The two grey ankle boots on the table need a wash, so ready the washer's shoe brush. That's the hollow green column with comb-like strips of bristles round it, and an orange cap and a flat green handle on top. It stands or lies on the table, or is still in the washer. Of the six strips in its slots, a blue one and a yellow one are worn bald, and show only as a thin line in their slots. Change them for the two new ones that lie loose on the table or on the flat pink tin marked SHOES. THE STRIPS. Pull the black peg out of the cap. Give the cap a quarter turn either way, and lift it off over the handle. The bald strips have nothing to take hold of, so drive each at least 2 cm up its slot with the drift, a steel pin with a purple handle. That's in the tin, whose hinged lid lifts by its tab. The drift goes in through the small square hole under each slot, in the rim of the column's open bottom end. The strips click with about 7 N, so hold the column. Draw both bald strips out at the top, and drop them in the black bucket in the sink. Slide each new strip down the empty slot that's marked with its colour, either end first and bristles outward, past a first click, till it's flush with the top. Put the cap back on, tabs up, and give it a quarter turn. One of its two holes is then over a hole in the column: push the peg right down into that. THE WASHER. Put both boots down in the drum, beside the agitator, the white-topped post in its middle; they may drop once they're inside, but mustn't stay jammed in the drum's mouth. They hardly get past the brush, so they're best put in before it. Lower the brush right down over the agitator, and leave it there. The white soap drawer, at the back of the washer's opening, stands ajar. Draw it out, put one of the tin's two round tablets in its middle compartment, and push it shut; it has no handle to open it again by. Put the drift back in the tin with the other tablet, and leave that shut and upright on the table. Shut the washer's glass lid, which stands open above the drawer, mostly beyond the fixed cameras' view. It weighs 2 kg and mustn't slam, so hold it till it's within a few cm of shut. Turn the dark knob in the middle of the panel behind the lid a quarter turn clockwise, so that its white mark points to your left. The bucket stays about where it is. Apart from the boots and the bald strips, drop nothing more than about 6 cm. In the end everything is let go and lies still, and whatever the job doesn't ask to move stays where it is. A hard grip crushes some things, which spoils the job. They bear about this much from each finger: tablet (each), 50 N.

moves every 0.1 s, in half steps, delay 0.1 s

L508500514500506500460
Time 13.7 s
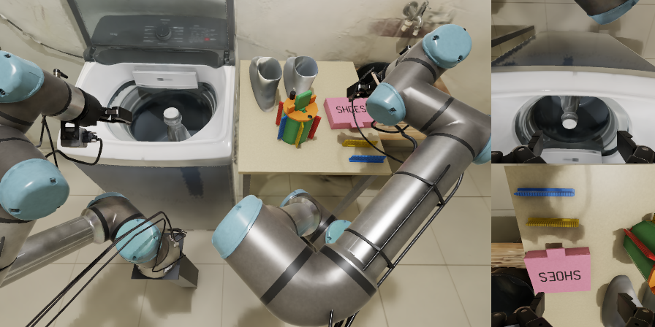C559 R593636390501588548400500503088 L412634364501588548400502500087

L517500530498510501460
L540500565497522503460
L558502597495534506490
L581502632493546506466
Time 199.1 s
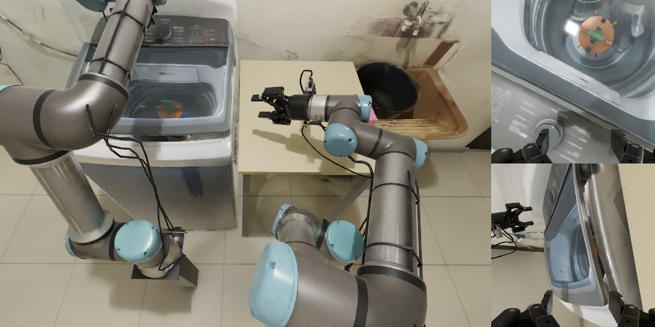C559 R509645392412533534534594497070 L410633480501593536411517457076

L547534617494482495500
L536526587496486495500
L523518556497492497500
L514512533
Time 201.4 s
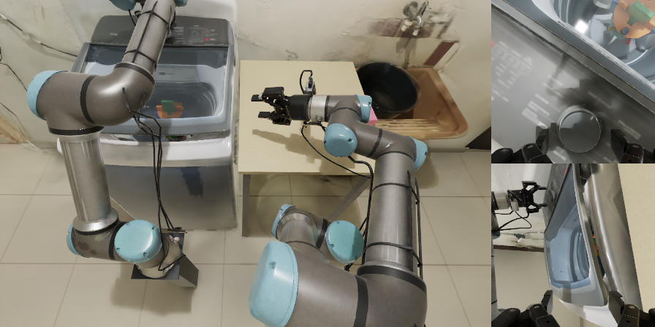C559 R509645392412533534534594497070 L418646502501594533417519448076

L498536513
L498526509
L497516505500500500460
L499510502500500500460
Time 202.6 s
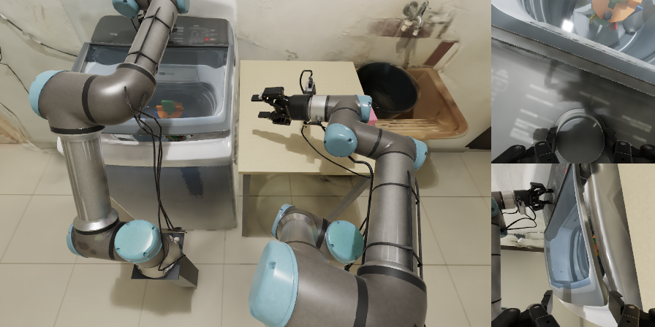C559 R509645392412533534534594497070 L418652504501594533404510473059

L500502500501606537490
L500502500501608539490
L500502500501608539490
L500502500499610540490
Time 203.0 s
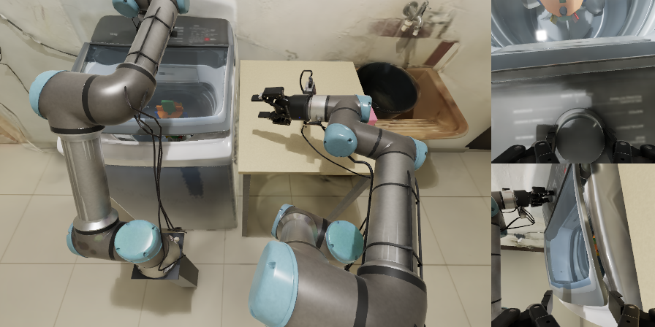C559 R509645392412533534534594497070 L418652504501594534401495516059

L500502500501606537490
L500502500501602537490
L500502500499586532490
L500502500499570525490
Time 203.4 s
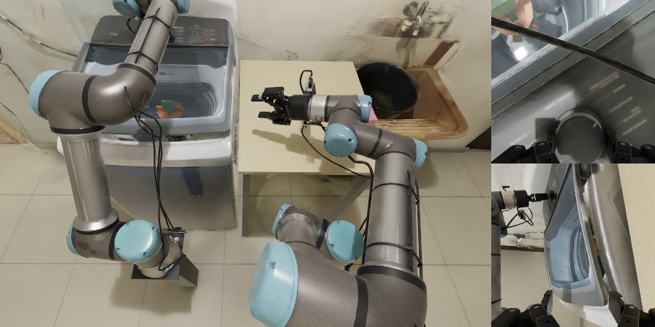C559 R509645392412533534534594497070 L418652504501594534420480557059

L500502500499552519490
L500502500500540515490
L500500500498526509515
L500500500500516506515
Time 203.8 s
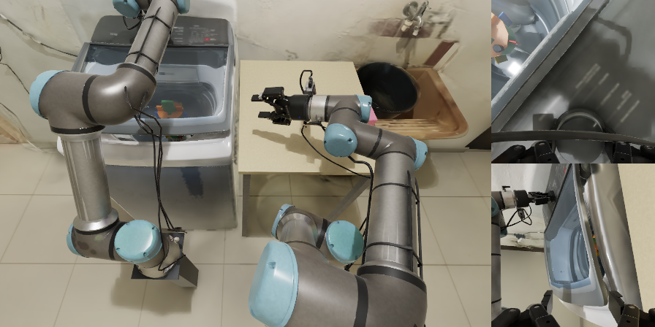C559 R509645392412533534534594497070 L418652504501594534439474575059

L501486496499508502515
L502474491499504502515
L500440479500502500515
L501408468
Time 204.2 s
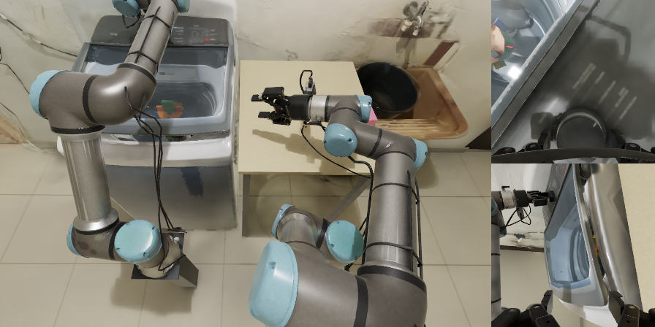C559 R509645392412533534534594497070 L418652504501594533443473578073

L500374456
L499350448
L500354450
L498364452
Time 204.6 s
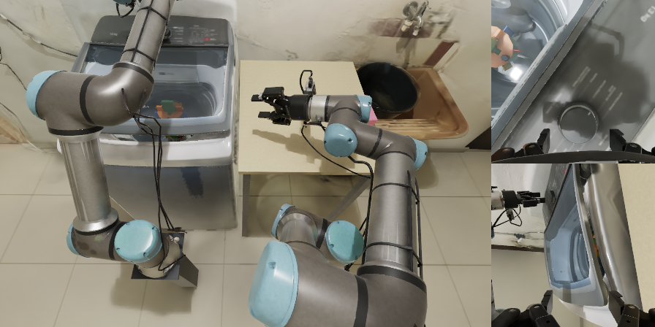C559 R509645392412533534534594497070 L418639499501594533443473578073

L499390461
L499414469
L500442479
L500464487
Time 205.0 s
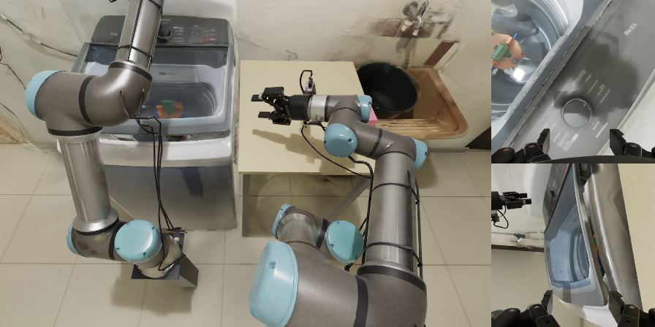C559 R509645392412533534534594497070 L417626495501594533443473578073

L500480494
L501490498
L502496499
hold
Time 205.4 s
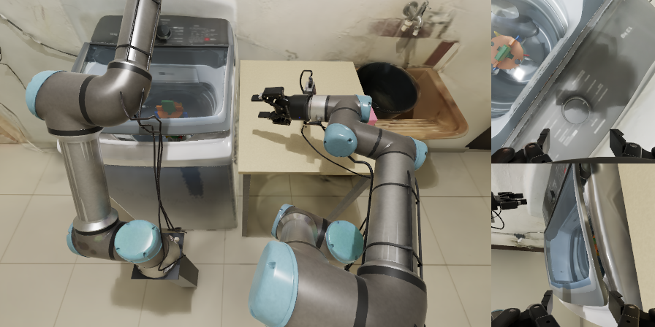C559 R509645392412533534534594497070 L417622493501594534443473578073

hold
hold
hold
hold
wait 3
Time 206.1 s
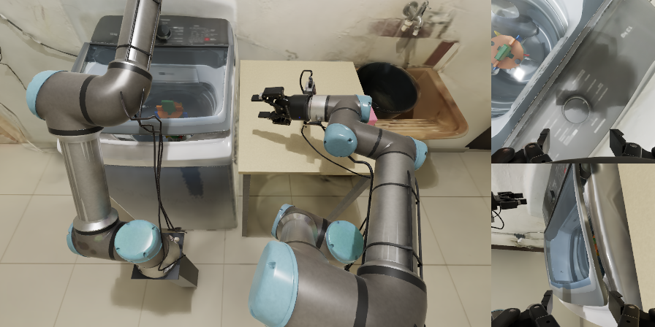C559 R509645392412533534534594497070 L418622493501594533443473578073

hold
hold
hold
hold
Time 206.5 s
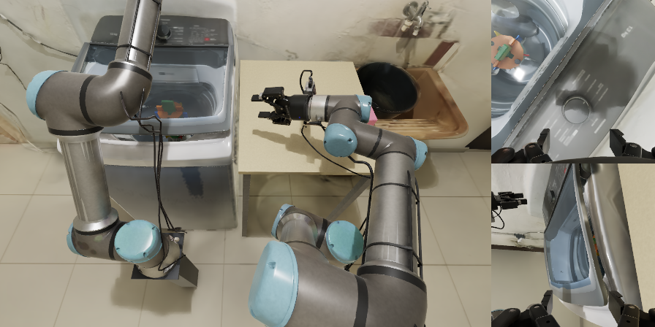C559 R509645392412533534534594497070 L418622494501594533443473578073

hold
hold
hold
hold
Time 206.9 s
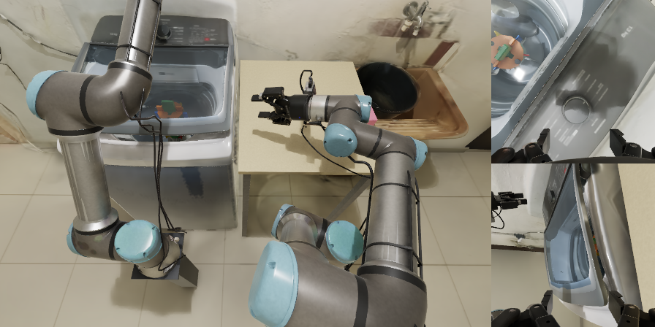C559 R509645392412533534534594497070 L418622494501594533443473578073

done
